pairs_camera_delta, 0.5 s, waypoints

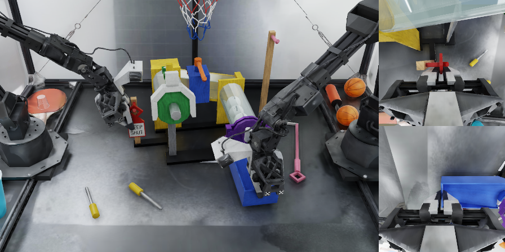R 165 158 931, -1 81 58, -15 -58 80, 4. L -158 -3 1074, 44 69 58, 11 59 -80, 6. Camera 729, 0 -81 -59

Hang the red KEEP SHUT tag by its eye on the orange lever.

R: position x=+2 y=-26 z=-18 rotation rx=+0.2 ry=+0.4 rz=-0.4 grip=+34 | L: position x=+2 y=-12 z=-9 rotation rx=+0.0 ry=-0.4 rz=-0.2 grip=-6
